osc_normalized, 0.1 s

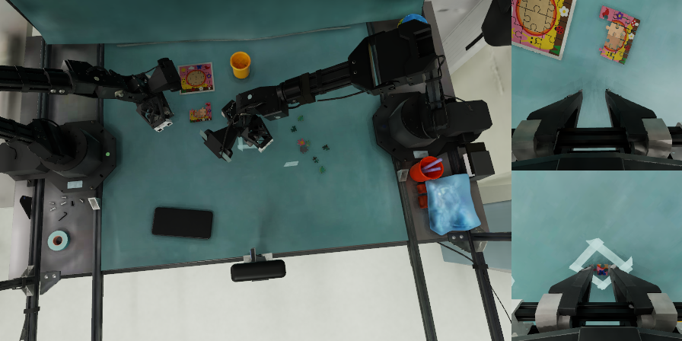R 20 -7 13, 0 0 -100, 77 63 0, 19. L 110 216 40, 10 -29 -95, -94 -35 0, 30. Camera -271 -8 861, 21 -1 -98, -10 -100 -1

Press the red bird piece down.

[-0.002, 0.000, -0.004, 0.000, 0.000, 0.000, 0.54, 0.000, 0.000, 0.000, 0.000, 0.000, 0.000, 0.07]
